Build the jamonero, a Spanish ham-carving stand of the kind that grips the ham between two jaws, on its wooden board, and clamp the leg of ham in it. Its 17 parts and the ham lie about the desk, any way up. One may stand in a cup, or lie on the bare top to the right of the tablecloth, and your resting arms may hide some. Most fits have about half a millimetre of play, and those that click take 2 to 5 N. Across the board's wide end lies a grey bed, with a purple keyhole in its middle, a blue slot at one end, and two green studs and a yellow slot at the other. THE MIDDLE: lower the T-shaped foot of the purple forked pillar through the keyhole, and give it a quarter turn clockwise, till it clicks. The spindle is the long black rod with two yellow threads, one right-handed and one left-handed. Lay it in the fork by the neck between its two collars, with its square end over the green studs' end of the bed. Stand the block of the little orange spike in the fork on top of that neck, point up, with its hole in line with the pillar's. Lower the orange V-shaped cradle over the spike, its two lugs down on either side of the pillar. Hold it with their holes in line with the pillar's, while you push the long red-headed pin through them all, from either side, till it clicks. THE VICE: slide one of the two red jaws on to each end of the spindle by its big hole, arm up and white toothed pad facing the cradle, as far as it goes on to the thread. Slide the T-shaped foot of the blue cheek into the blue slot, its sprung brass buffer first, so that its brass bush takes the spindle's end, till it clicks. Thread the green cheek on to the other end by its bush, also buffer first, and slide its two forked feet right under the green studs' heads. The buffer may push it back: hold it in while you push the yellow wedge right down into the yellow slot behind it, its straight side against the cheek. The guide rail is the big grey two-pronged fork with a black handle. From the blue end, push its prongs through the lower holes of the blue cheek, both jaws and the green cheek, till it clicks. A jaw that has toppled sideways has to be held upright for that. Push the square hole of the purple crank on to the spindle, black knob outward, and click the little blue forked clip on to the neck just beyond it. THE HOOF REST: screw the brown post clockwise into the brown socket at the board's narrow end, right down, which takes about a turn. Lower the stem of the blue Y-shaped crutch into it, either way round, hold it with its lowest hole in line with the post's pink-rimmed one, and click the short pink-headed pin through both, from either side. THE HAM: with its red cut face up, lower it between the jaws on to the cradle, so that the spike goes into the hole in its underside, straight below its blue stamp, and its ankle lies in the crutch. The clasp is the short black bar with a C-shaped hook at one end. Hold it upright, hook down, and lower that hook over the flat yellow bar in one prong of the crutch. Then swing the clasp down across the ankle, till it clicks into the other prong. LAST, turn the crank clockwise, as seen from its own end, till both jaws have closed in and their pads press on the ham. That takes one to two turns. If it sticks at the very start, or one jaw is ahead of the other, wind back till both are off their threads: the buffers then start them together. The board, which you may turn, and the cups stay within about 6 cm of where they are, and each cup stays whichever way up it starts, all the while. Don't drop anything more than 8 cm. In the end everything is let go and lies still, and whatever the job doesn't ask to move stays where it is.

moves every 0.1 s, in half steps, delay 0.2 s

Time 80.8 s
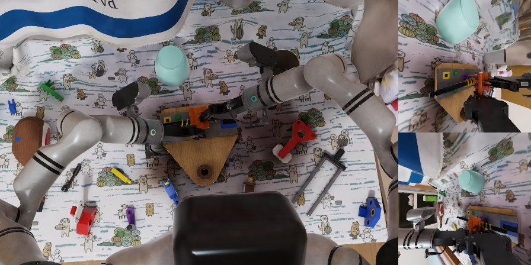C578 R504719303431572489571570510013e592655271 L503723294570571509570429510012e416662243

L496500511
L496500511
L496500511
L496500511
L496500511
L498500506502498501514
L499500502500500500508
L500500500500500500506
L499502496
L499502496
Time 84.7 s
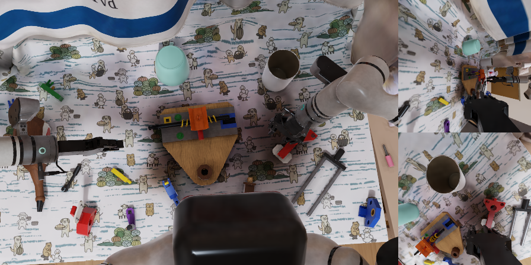C578 R552724293479597491580512441031e609642268 L455706285578561515560420509020e399650221

R525504496499504491500
R506500500
R505502498
R505502498
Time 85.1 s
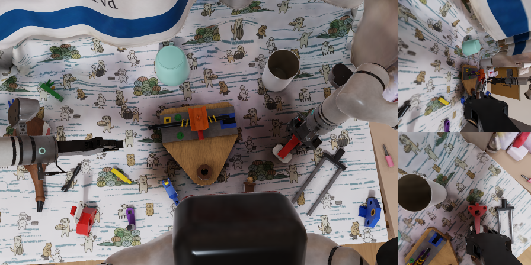C578 R561726291490599491572501431031e611640267 L455706285578561515560420509020e399650220

R505500498
R503500497
R503500497
R505500498
R505502498
R504502499
R504500499
R505500498
R503500497
R503500497
R505502498
R505502498
R504500499
R504500499
R505502498
R505502498
R505500498
R504500499
R504500499
R503500497
R503502497
R505502498
R503510497
R503518497
R501522496
R501520496
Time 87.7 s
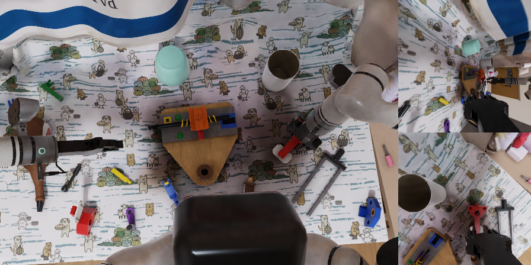C578 R561726291491599491572501431031e611641267 L455706285578561515560420508020e399650220

R499518496
R501516496500500500500
R501514496
R503512497
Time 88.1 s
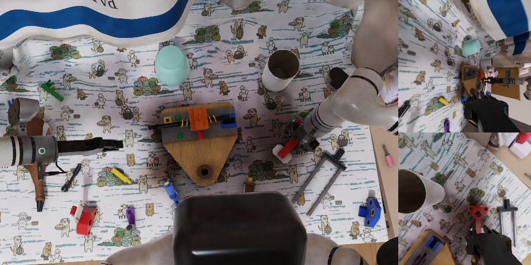C578 R561730291491599491572501431031e610643266 L455706285578561515560420508020e399650220

R501510496
R503512497
R501512496
R503510497
